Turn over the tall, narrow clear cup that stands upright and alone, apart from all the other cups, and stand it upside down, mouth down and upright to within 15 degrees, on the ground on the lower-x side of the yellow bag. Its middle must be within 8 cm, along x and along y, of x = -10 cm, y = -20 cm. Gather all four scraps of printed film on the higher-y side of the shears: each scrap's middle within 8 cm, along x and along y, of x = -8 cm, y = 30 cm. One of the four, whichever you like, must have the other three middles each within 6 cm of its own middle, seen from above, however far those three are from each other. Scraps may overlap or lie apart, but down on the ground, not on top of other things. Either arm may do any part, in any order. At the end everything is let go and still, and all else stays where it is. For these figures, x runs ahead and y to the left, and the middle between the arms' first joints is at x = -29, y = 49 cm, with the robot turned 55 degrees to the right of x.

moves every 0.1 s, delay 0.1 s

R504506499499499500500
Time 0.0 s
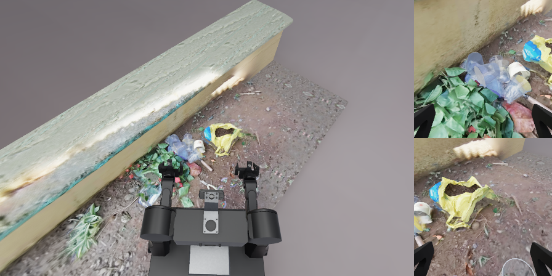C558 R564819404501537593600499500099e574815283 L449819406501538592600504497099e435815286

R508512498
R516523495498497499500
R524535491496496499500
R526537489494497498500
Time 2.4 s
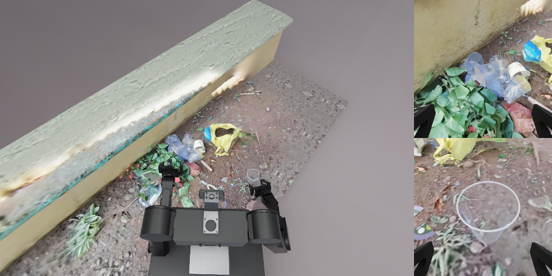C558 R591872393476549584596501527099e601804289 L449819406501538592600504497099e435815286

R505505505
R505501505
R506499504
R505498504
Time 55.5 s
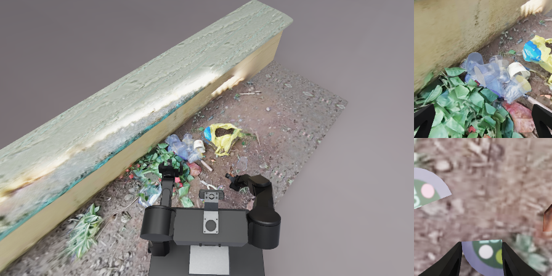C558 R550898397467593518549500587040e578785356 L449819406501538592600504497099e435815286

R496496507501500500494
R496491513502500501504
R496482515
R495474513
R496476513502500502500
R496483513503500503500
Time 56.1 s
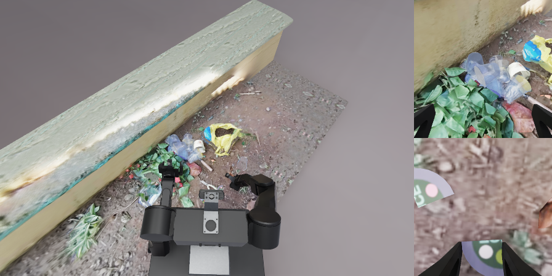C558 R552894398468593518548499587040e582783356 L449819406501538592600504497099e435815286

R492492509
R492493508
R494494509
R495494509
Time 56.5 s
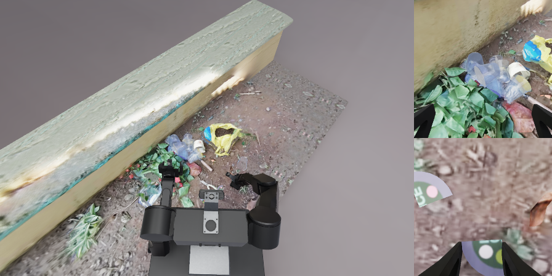C558 R551894398468593519549499587040e584781357 L449819406501538592600504497099e435815286

R495494508
R497495507
R497497504
R498499501
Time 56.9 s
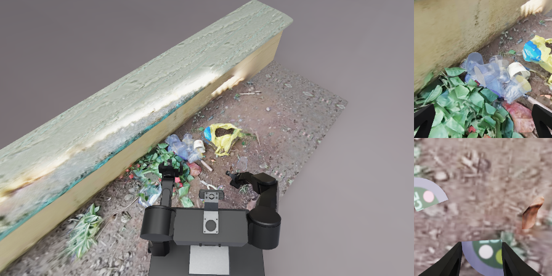C558 R551892400468592520549498587040e584781357 L449819406501538592600504497099e435815286

R498500500
R498500500
R498500500
R498500500
hold
R498500500
R498500500
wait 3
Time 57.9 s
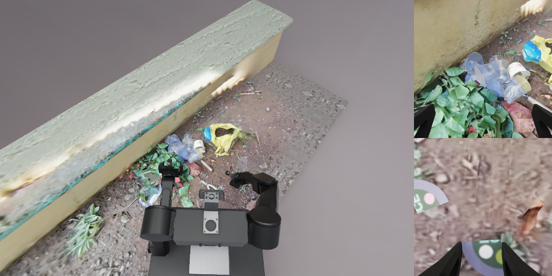C558 R550892401467592520549498587040e584781357 L449819406501538592600504497099e435815286

hold
R494497498
R488494496500499500500
R475491490499497501500
R472491488
R475492488499498501500
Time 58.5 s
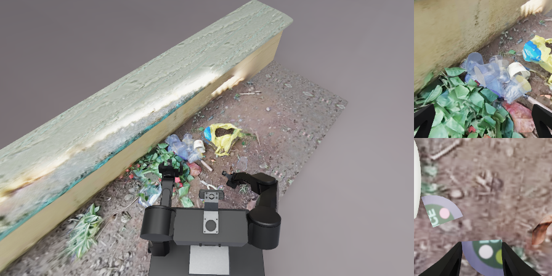C558 R541890399468593520547498588040e584780357 L449819406501538592600504497099e435815286

R474496486
R473500487500498500500
R466501483499497501500
R458502480498496501500
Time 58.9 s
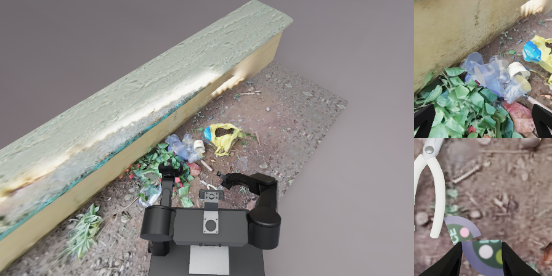C558 R531887397468593520546497589040e582781358 L449819406501538592600504497099e435815286

R458503478498496501500
R462506476498496501500
R464508474498496500500
R465508474498497500500
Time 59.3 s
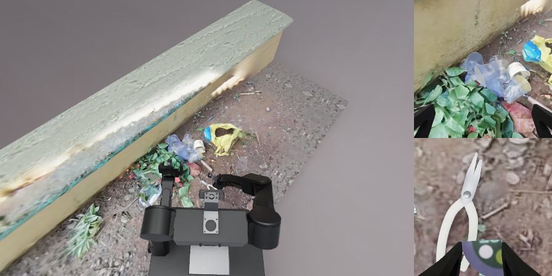C558 R516887393466592518543498590040e575783359 L449819406501538592600504497099e435815286

R464507475498496500500
R464508474498496500500
R465508475498497500500
R467509475498497499500
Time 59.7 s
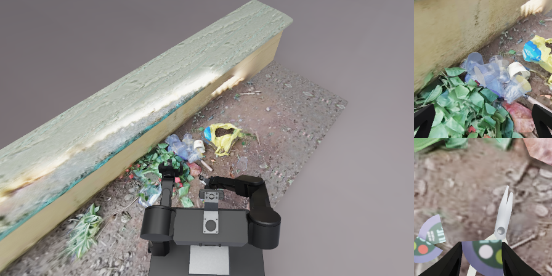C558 R500886388464592517540499592040e566786358 L449819406501538592600504497099e435815286

R470514476498497499500
R472520478499497499500
R479521481499498498500
R487523483498498497500
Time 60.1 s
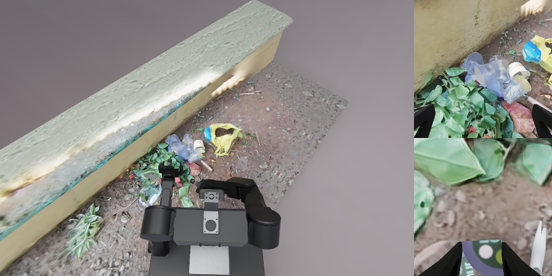C558 R486889383463592515538500593040e555789357 L449819406501538592600504497099e435815286

R494525487499499498500
R503521491500500497516
R508515490499500497516
R509509492499499498511
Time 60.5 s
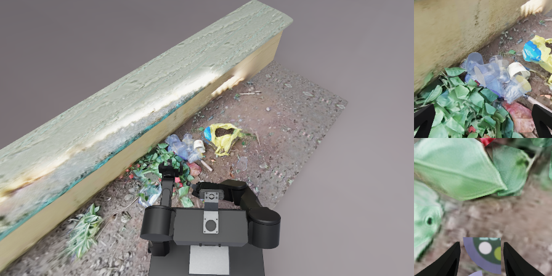C558 R483893382463592515537500593053e547790355 L449819406501538592600504497099e435815286

R508508492
R508508493
R508508493
R506507493
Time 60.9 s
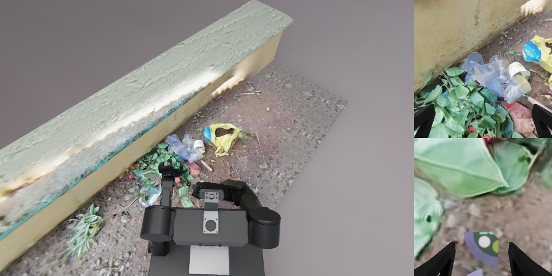C558 R484894381464592514536500593055e548791354 L449819406501538592600504497099e435815286

R504500494
R504493498
R507479502
R509468506
